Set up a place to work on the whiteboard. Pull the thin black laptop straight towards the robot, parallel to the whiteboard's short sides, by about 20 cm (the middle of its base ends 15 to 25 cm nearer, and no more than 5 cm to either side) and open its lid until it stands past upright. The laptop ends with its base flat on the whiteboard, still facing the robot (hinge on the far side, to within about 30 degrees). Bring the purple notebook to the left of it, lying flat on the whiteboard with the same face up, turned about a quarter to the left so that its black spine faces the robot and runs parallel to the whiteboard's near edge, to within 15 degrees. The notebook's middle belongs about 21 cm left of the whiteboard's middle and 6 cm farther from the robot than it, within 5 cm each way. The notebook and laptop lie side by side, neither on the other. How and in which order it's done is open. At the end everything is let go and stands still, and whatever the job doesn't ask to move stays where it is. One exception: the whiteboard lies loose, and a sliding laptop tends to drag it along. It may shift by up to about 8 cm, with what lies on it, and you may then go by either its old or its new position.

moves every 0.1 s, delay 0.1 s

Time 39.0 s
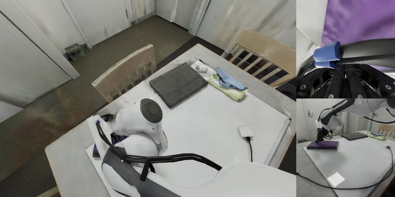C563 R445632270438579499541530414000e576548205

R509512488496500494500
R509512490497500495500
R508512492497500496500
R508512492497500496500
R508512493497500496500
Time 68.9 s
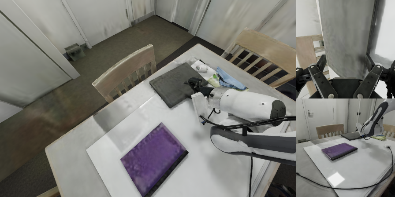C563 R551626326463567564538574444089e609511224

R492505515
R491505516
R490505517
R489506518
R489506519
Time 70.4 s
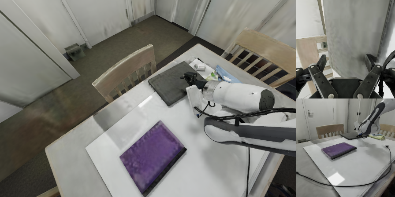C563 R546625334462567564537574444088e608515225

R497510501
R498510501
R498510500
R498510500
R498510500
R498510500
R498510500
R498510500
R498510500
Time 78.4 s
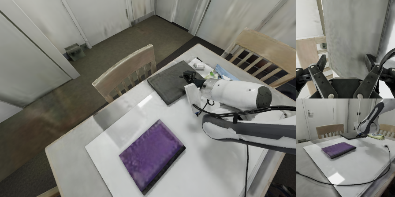C563 R545625336463568564538573444088e608516225

R493511505
R493511505
R493511505
R493511505
R493511505
R494511504
R495511503
R497511502
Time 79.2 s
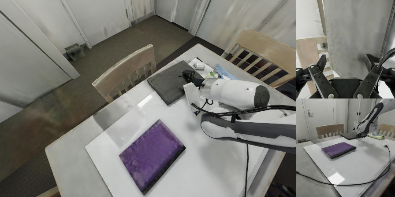C563 R544625337463567564538574444088e607517226

R498511501
R498511500
R499511500
R499511500
R499511500
R499511500
R499511500
R499511500
R499511499
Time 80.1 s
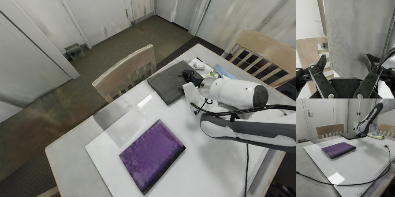C563 R544625338463567564538574444088e607517226

R499511499
R500511499
R500502498499499499500
R500494498
R503492493
R506490488
R512491479
R518491471
R519497471
R518502474
R514507480
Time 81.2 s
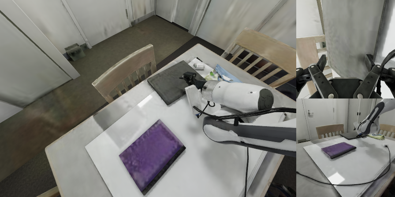C563 R546625333463568564538574444088e608515225

R511512485
R509514487
R509515489
R508515490
R507515491
R506515493
R505515494
R504515495
R503515496
R503515498
R502515499
R501515500
R500515501
R499515502
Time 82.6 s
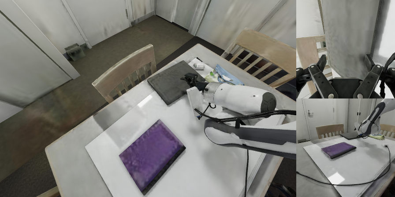C563 R546625333463567565538574445088e608515225

R499515503
R499515502
R500515501
R500515500
R500515499
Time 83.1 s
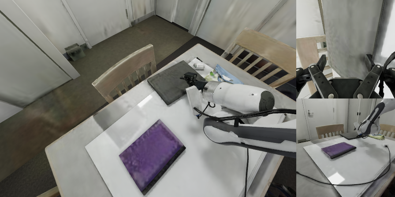C563 R546625334463567565538574445088e608515225

R501515498
R501515498
R501515498
R501515498
R501515498
R501515498
R501515498
R501515498
R501515498
R501504498
R501492498
R506491491
R510489484
R514494478
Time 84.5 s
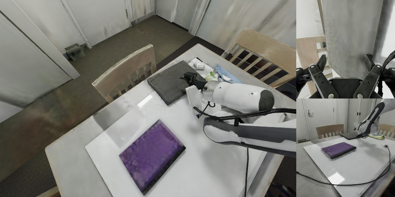C563 R546625333463567564538574444088e608515225

R517498474
R516498478
R513501483
R509500489
R506498493
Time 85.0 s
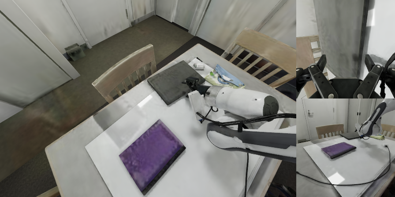C563 R550629328464570562539572442088e608513225

R503497498
R501496503
R499495505503499501500
R498495507503499501500
R496495509
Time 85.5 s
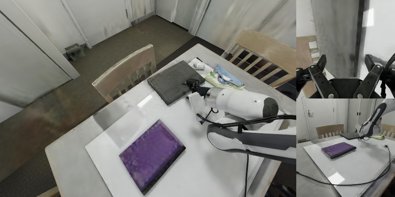C563 R550630327464570562539571442088e608514225

R495495511
R495495509
R496496507
R497496505
R498496504
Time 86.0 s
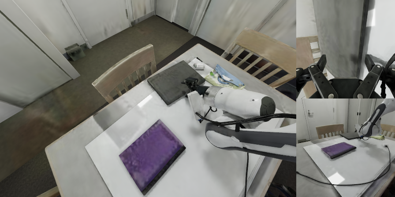C563 R549630329464569563539572443088e608515225

R498496503
R498496503
R498496502
R498496502
R498496502
R498496502
R498496502
R499496502
R499496502
R500497502
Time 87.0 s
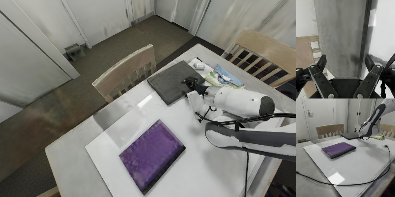C563 R548629330463568563539573444088e608515225

R501497501
R501498501
R501498501
R501498501
R501498501
R501498501
R501498501
R501498501
R501499501
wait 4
R499499501
R498499502
R498500503
R497500503
R497501504
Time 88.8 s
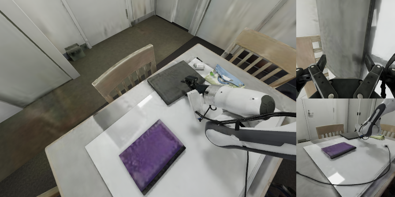C563 R548628331463568564539573445088e608515225

R496502504
R495503505
R495503505
R493503507
R492502509
R490502512
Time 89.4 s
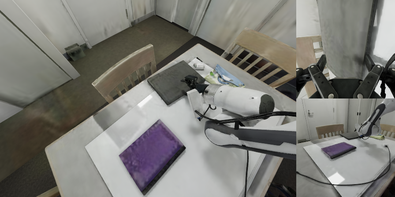C563 R548628332463568564539573445089e608516225

R489502514
R488501515
R487501516
R488501515
R487501515
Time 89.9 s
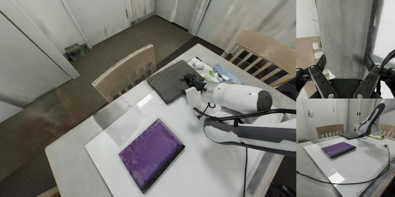C563 R547628333464569562540572444089e608516226

R487501515
R487500515
R487500516
R487500515
R487500514
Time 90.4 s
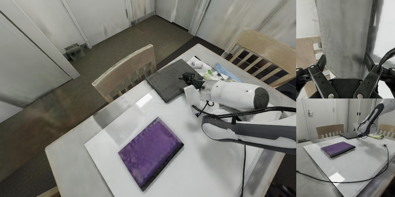C563 R545628336464569562540572443089e608518226

R488500512
R489500510
R490500509
R491501508
R491501508
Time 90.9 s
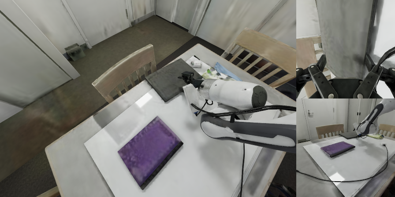C563 R545628337463569563540572444089e608518226

R491501508
R491501508
R491501508
R491501508
R491501508
R491501507
R491501508
R491501508
R490499509
R490497510
R489496510
R489494511
R488491511
R488489512
R488484513
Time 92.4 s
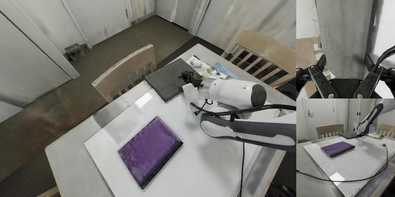C563 R544628337464570562540572443089e607518226

R487480513
R486476514
R486472515502500502500
R485469515502500502500
R485466515502501502500
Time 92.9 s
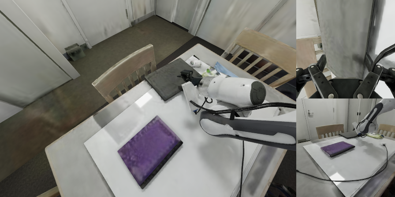C563 R543626339464570561541571443089e607518226

R486464515502501502500
R486464514
R486464514
R486463514
R486462514
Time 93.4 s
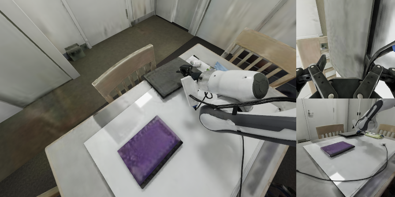C563 R541620342464570562541572443089e607516225

R487462514
R487462514
R489468510
R490474506
R490477505
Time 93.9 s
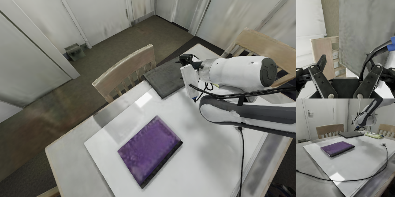C563 R538608348463567564540574446088e608514225

R492484501
R494491498
R498500493497501500500
R500506489497501500500
R502509487497501500500
